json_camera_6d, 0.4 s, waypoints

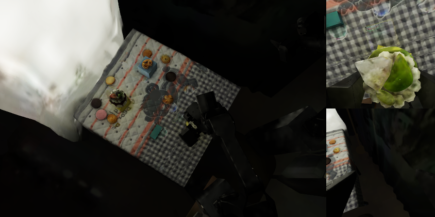R 406 -255 827, -50 -43 75, 77 -62 15, 86. L 132 60 943, -17 5 98, 75 -64 16, 51. Camera 1026, 0 -24 -97
{"right": {"position": [0.406, -0.255, 0.827], "rotation": [-0.404, -0.655, -0.638, 0.768, -0.622, 0.153], "gripper": 0.086}, "left": {"position": [0.132, 0.060, 0.943], "rotation": [-0.640, -0.766, -0.066, 0.750, -0.641, 0.162], "gripper": 0.051}}

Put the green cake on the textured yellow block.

{"right": {"position": [0.406, -0.254, 0.826], "rotation": [-0.402, -0.656, -0.639, 0.768, -0.622, 0.155], "gripper": 0.086}, "left": {"position": [0.136, 0.057, 0.948], "rotation": [-0.645, -0.762, -0.067, 0.747, -0.646, 0.159], "gripper": 0.009}}
